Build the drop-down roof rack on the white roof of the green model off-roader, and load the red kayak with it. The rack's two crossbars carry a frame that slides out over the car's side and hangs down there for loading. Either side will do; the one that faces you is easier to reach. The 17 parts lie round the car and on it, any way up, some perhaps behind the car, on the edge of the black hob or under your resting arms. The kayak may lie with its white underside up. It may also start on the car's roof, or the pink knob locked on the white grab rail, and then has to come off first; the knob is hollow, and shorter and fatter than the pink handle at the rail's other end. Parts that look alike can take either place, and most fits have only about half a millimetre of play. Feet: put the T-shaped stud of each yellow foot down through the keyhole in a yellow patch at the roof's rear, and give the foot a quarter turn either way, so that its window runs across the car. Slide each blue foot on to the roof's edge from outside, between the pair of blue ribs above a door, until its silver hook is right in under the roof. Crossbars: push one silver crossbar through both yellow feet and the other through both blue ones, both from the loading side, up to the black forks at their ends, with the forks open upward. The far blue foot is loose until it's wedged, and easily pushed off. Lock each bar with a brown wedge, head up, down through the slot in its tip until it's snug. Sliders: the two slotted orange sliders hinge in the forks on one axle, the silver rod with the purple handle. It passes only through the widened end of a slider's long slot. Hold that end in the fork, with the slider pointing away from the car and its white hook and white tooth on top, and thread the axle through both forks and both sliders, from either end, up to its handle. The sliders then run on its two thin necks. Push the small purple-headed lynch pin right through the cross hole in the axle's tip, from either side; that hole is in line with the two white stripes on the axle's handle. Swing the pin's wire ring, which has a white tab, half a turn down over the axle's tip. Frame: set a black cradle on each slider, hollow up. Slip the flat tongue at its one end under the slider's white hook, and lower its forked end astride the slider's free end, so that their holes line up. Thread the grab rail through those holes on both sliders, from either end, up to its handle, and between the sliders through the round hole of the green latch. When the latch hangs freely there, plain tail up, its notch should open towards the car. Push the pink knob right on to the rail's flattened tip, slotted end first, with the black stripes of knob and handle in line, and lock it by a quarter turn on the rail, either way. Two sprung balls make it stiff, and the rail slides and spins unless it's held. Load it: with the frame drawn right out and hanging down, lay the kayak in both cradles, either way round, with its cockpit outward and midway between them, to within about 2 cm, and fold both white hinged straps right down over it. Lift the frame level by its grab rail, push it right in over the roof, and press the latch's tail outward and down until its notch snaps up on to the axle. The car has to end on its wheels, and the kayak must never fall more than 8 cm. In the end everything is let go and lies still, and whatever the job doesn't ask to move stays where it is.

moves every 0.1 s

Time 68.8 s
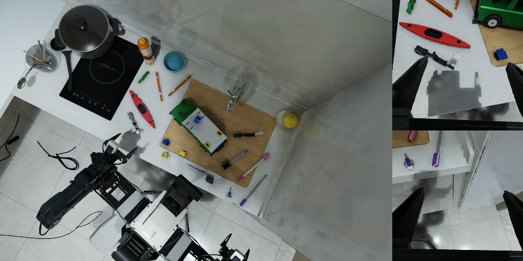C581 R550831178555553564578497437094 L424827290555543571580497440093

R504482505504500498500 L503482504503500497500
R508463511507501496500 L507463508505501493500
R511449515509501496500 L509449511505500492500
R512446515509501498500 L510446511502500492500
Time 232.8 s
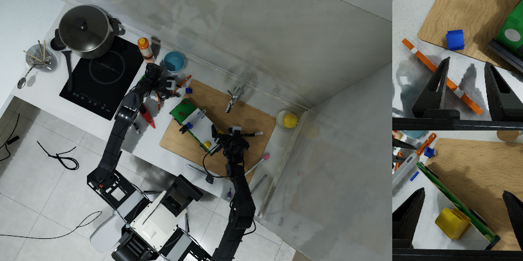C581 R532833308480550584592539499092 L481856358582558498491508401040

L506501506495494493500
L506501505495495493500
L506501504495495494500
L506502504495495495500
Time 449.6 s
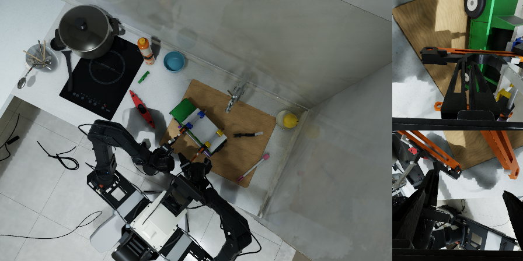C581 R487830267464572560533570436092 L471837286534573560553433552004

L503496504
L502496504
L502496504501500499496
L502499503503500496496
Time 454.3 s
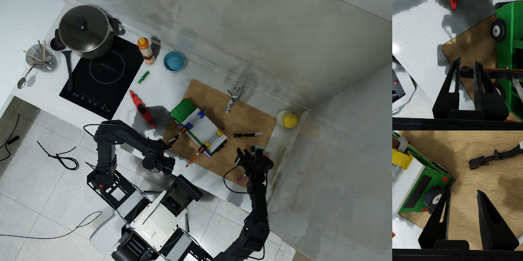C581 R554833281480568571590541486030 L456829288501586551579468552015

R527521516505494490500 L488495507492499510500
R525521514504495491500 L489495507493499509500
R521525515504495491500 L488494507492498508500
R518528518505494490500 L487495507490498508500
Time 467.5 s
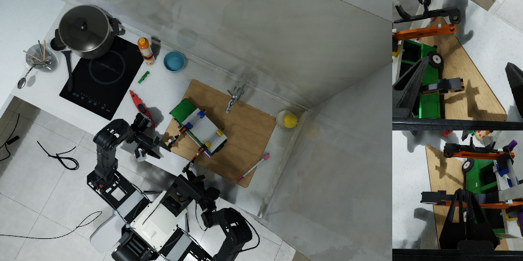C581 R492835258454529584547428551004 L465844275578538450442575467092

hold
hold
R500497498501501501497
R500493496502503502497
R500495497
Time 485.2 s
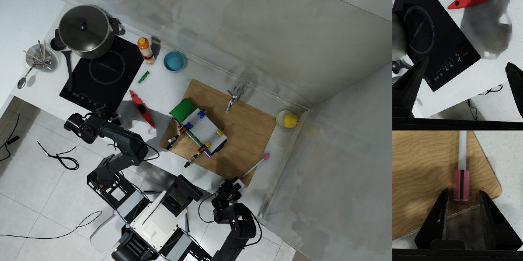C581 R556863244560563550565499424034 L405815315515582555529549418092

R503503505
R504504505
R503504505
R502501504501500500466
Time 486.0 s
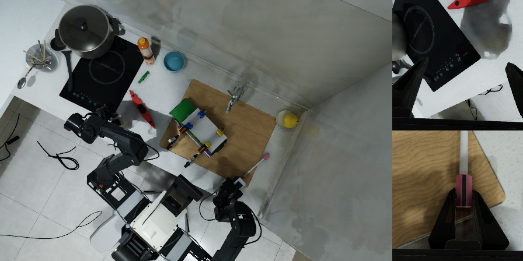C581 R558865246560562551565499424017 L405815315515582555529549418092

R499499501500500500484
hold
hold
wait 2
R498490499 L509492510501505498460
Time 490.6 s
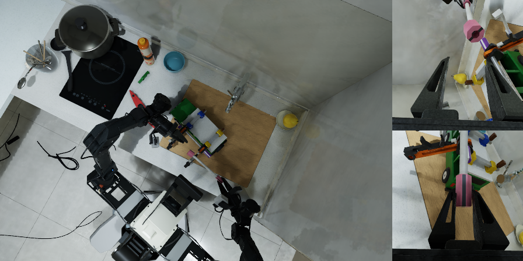C581 R528818247456533583565448555017 L490802285577527442465594497041

L501504489500503499500
L500503490500503499500
L500502491
L500502491501502500500
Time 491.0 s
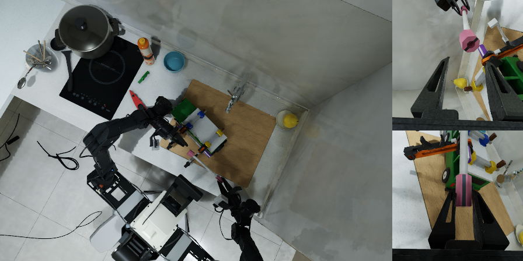C581 R528818247456533583565448555017 L490803281575527439466594499041

L500502491501503499500
L500501492
L500501495
L500500498
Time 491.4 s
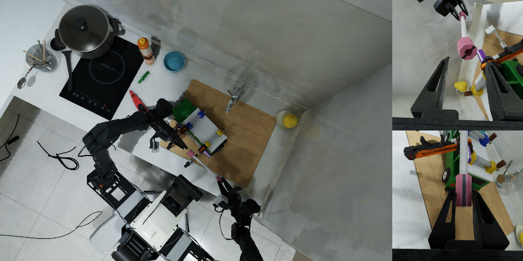C581 R528818247456533583565448555017 L490804279574526438467594501041

hold
hold
L506504494499501500500
L511507490498501499500
L510508489
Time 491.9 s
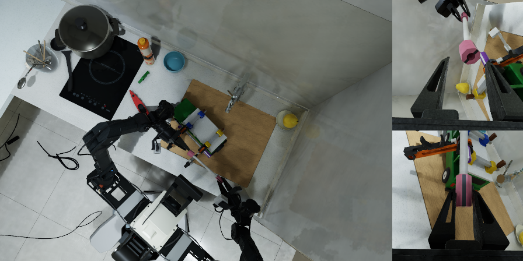C581 R528818247456533583565448555018 L492804278574525438468595500041

L509509491
L508506492498500500500
L507505493
L506505493
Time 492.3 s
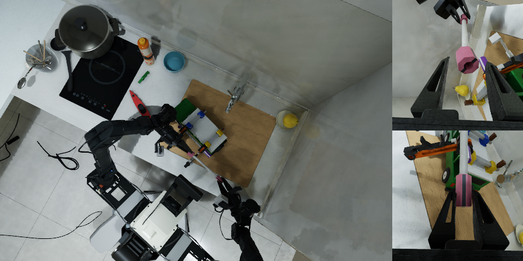C581 R528818247456533583565448555018 L496806275574523437469595499041

L505504495
L504504495
L505504495
L505503494
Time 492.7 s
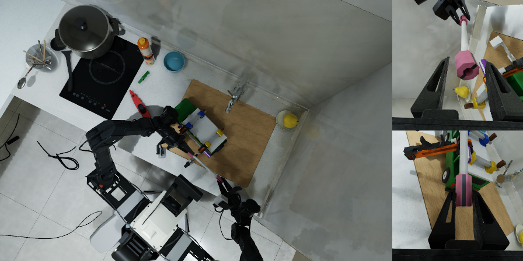C581 R528818247456533583565448555018 L497807273574523437469595499041

L503503496499501501460
L502502498499501501460
L501502499500500501475
L501501499500500500477
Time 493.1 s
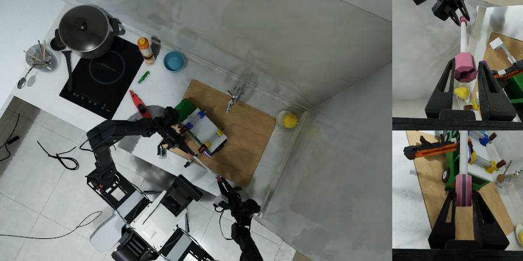C581 R528818247456533583565448555018 L498807272574524437469595499024

L500501499500500500477
L500501499499500500477
hold
hold
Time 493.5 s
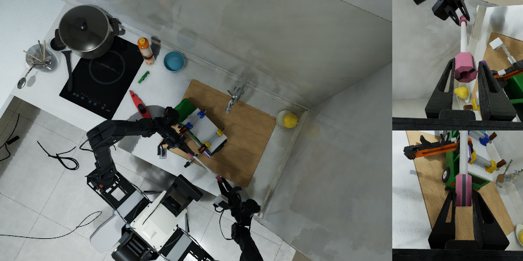C581 R528818246456534583565448555018 L498808272574523437469595498024

hold
hold
L500500499497500503490
L500499499494499505490
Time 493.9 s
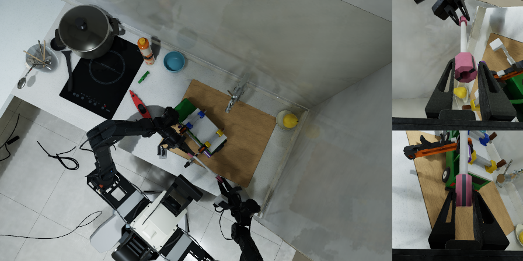C581 R528818246456534583565448555018 L498808272574523437468595497024

L500499500491497508490
L500499500489496509490
L500499499488496509490
L500499499488497510490
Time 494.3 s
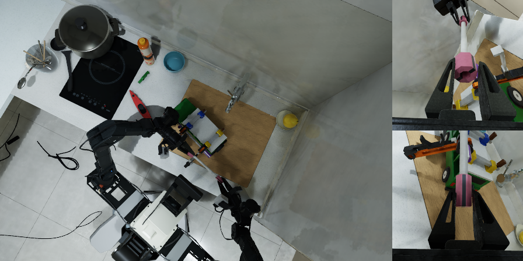C581 R528818246456534583565448555018 L498808272574523437454586478024

L499499499489497510490
L500499499488497510490
L500499499488496510490
L500499499488496510490
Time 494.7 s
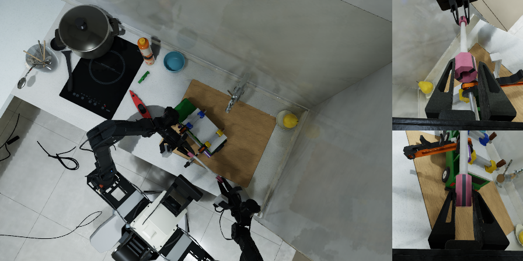C581 R529818247456534583565448555018 L498808272574524437443572460024

L500498499489496509490
L500499499488497509490
L499499499488497509490
L499499499488497509490
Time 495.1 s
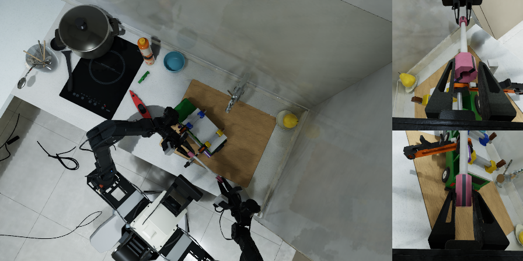C581 R529818247456533583565448555018 L498808272574524437437555445024

L500499499488496510490
L500499499488496510490
L500498499488497509490
L499498499488497509490
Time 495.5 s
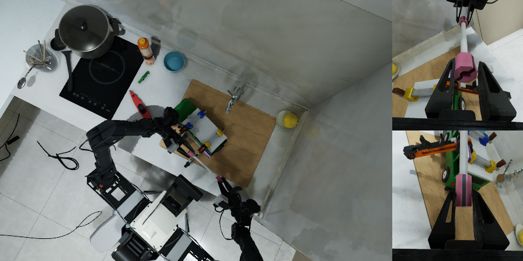C581 R529818247456533583565448555018 L498808272574524438433533433024

L499498499488497509490
L500499499488496509490
L500499499488496510490
L499498499489497510490
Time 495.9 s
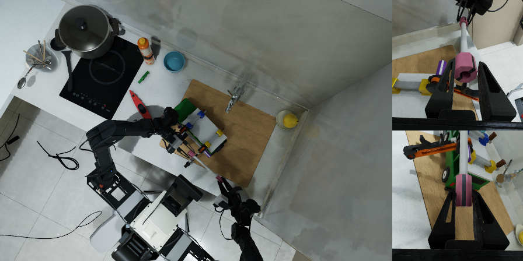C581 R529818247456534583565448555018 L498808272575524438434511425024

L500498499488497509490
L500498499488496510490
L500498499488497509490
L499498499488497509490
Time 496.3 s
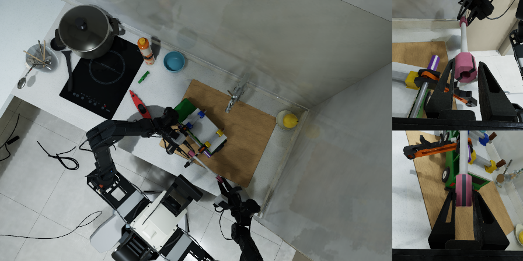C581 R529818247456533583565448555018 L498808272575524438439487422024

L500498499490497507490
L500498499493498506490
L498498501497499502490
L496497502
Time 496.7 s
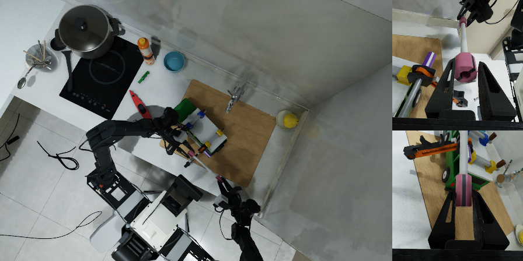C581 R528818247456533583565448555018 L498808272574523437442476422024

L495497504
L495497505
L497498505
L498499505
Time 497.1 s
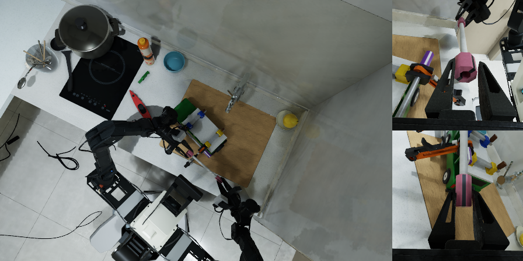C581 R528818246455533583565448556018 L496807273574523437441475423024

L499498503
L499498502
L500498502
L500499502
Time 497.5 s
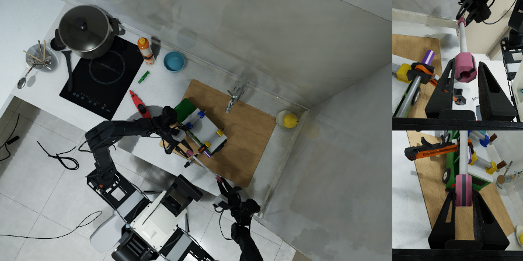C581 R528818246455533583565448556018 L496807273574523437442475423024

L500499502
hold
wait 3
L497498503
L495498504
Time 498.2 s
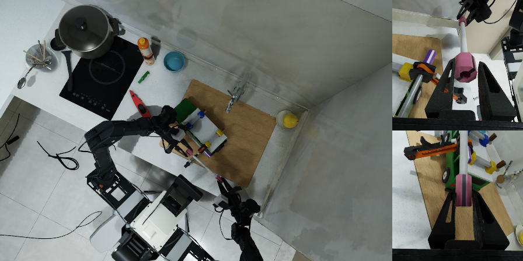C581 R528818247456533583565448555018 L495807274574523437442476422024

L494498505
L494498505
L494498505
L494498505
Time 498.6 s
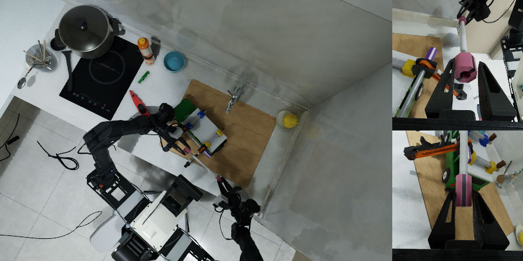C581 R528818247456533583565448555018 L493806276575523437442476422024

L496499504
L498500502
hold
hold
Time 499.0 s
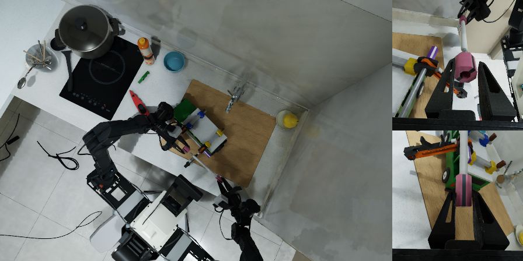C581 R528818247456533583565448555018 L492805277575523438442476422024

hold
L489497491504504502490
L478493482509507504490
L474492483512509504490
L473495486514511503490
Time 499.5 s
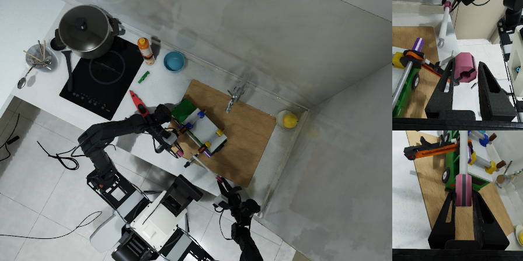C581 R528818247456533583565448555018 L485805272568534435436483425024

L474503491514511505490
L475507494514511505490
L477510497514510505490
L478512498513510505490
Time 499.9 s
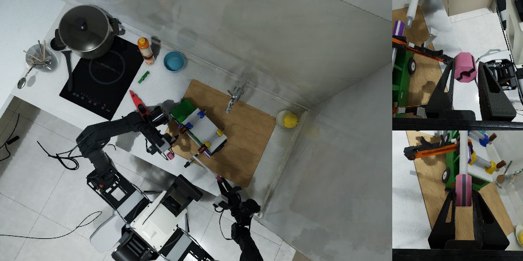C581 R528818247456533583565448555018 L475808270555552435426495433024

L478514499513511505490
L478516500514511506490
L479517501514510506490
L480517502514511505490
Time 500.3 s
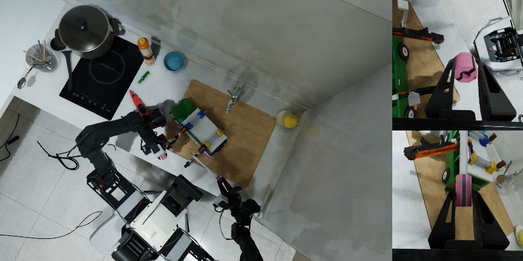C581 R528818247456533583565448555018 L465816271539571442416503446024

L480519503514511504490
L481521504513511504490
L481523505514510505490
L481523506514510505490
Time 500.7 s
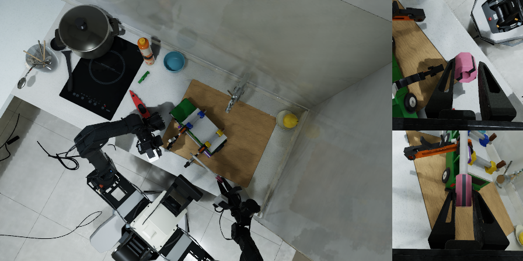C581 R528818247456533583565448555018 L457825273526585453408507461024

L482524507514511505490
L482526508514511505490
L483528509514511505490
L483530511514510505490
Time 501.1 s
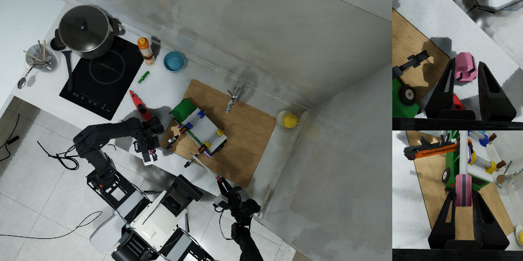C581 R528818247456533583565448555018 L451834277515594468403507476024

L485531513514510505490
L485532514513509505490
L490521508508505504490
L492521509506504504490
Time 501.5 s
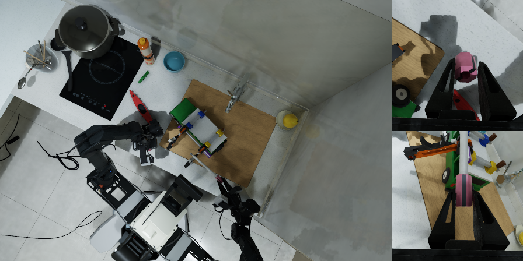C581 R528818247456533583565448555018 L445844282506598483401504489024

L494523512508506503490
L492525512507505504490
L494520508505504503490
L497516508504502502490
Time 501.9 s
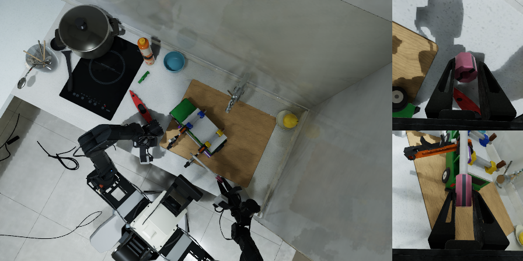C581 R528818247456533583565448555018 L444852288503600494400503498024

L498513506503502502490
L498511506
L499510504501501502490
L499509504
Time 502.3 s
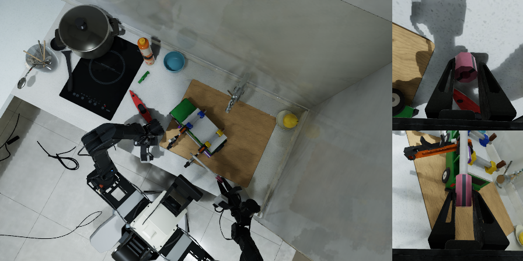C581 R528818247456533583565448555018 L443856290502600497400502499024

L499509504501501501490
L499508504
L499508503501501501490
L499506502
